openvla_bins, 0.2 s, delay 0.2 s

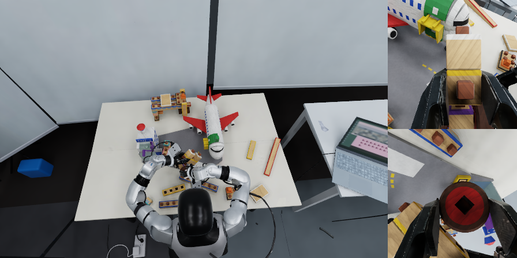R -43 216 1049, -42 10 90, -87 25 -43, 52. L -36 144 1036, 82 -6 57, 48 62 -62, 31. Camera 1153, -2 -52 -85

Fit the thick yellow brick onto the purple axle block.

129 127 128 128 128 128 125 128 128 128 128 128 128 60
